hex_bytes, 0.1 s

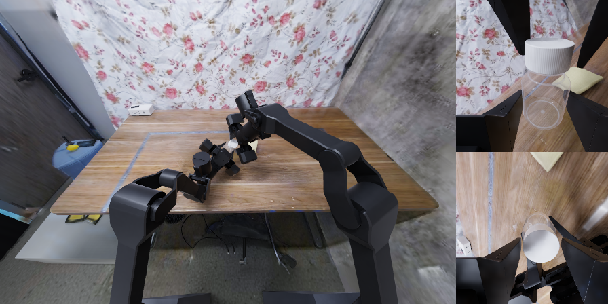R 17 406 432, -37 82 44, 31 55 -77, 45. L -7 449 455, 49 1 87, 72 56 -41, 41. Camera 541, -1 72 69, 100 1 0

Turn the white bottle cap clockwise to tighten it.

8008008008088058094E9800800800800800800BD7
